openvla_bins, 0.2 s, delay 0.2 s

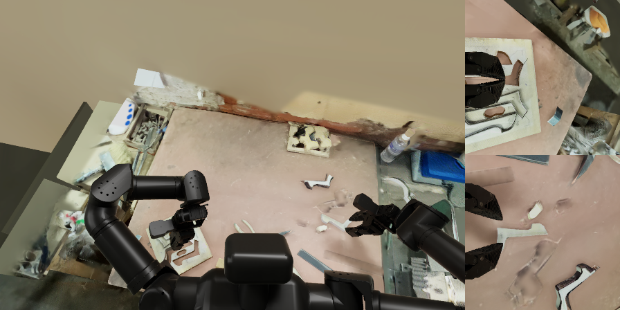R 470 281 1103, -27 31 91, 55 -72 41, 39. L -228 348 1058, -39 62 68, -38 -78 50, 2. Camera 1176, -1 -50 -87

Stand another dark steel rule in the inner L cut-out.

128 128 128 128 128 128 107 128 131 132 128 128 128 0
